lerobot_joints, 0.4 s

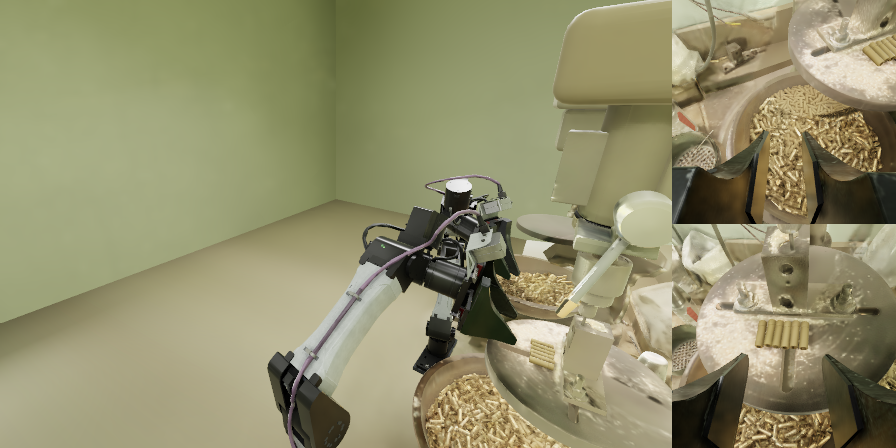R joints 81 87 119 -62 69 33, 197 -46 470, 97 16 -18, 14 -99 -9, 60. L joints -78 59 98 -57 -53 -14, 169 152 467, 90 -39 -19, -40 -92 -1, 27. Camera 215 -546 799, -55 75 -36, 80 59 0
{"right_j1.pos": 80.5, "right_j2.pos": 87.4, "right_j3.pos": 119.4, "right_j4.pos": -61.6, "right_j5.pos": 68.7, "right_j6.pos": 33.3, "right_grip.pos": 69, "left_j1.pos": -77.6, "left_j2.pos": 59.3, "left_j3.pos": 98.5, "left_j4.pos": -57.3, "left_j5.pos": -52.9, "left_j6.pos": -14.4, "left_grip.pos": 30}

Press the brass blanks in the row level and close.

{"done": true}
